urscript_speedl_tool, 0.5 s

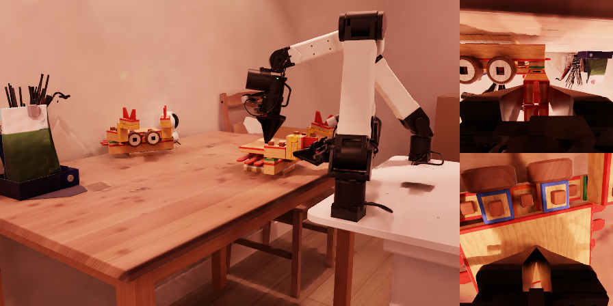R 114 242 1320, -14 97 -22, -58 -26 -77, 0. L 187 251 1167, -86 18 49, -49 1 -87, 31. Camera 334, 0 21 98, 100 0 0

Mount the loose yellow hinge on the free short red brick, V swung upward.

speedl(in_tool([-0.018, 0.002, -0.002, -0.02, -0.07, 0.00]), a=5) # right
rq_move(255) # right
speedl(in_tool([0.004, -0.003, -0.006, 0.01, 0.01, 0.02]), a=5) # left
rq_move(201) # left
